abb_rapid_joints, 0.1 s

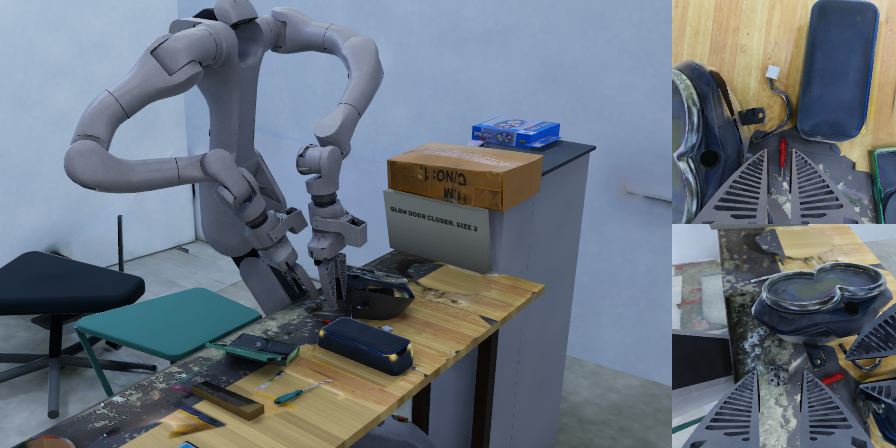R joints -131 -45 -9 -149 -5 -57 27, 230 -110 60, 32 39 -86, 83 -56 6, 56. L joints -1 -15 123 -81 -174 2 63, 324 -155 79, 9 7 -99, -20 -98 -8, 28. Camera 882 -1666 849, -33 88 -34, 94 35 0
T_ROB_R: MoveAbsJ [-130.5,-44.7,-9.5,-149.5,-4.8,-57.1,26.8], vmax, fine, tool0;
T_ROB_R: g_MoveTo 56.3;
T_ROB_L: MoveAbsJ [-1.3,-14.8,122.8,-81.3,-174.3,2.0,62.7], vmax, fine, tool0;
T_ROB_L: g_MoveTo 28.1;

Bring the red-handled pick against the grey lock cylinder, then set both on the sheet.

T_ROB_R: MoveAbsJ [-128.1,-44.6,-11.7,-148.5,-5.2,-58.5,26.7], vmax, fine, tool0;
T_ROB_R: g_MoveTo 56.2;
T_ROB_L: MoveAbsJ [-0.2,-15.5,123.8,-79.9,-173.7,2.6,61.8], vmax, fine, tool0;
T_ROB_L: g_MoveTo 21.1;
